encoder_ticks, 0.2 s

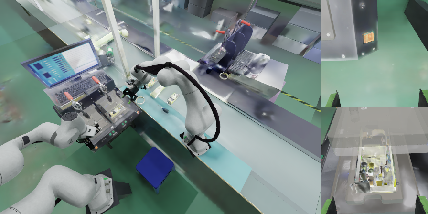R joints 10 48 7 -95 66 110 -138, 548 -6 55, -31 85 -42, 94 34 -1, 87. L joints -50 -39 42 -171 43 125 24, 262 346 112, -6 18 -98, -94 -35 -1, 88. Camera -204 11 1035, 47 -24 -85, -45 -89 0
2161,2591,2123,970,2801,3303,480,87,1482,1607,2526,98,2535,3466,2325,88

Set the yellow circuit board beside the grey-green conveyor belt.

2166,2590,2128,960,2814,3318,472,88,1482,1607,2526,98,2535,3466,2325,87
